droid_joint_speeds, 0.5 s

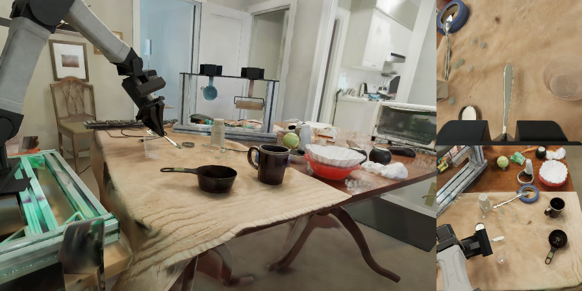R joints 30 113 79 -43 42 103, 405 142 53, 49 -49 -72, -87 -32 -37, 4. Camera 204 -655 232, 45 86 -25, 89 -45 8

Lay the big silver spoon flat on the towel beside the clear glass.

[0.01, 0.08, 0.00, -0.01, 0.01, 0.01, 1.00]
